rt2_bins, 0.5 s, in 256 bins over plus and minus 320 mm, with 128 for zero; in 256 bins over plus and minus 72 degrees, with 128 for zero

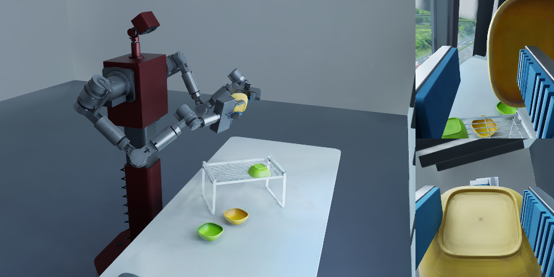R 473 52 431, 34 94 1, -24 10 -97, 48. L 476 155 443, 30 -95 -2, -94 -30 15, 34. Camera 949 -1678 939, -32 88 -34, 94 34 0

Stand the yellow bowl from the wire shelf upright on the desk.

0 128 128 128 128 128 128 235 129 121 127 127 129 129 144
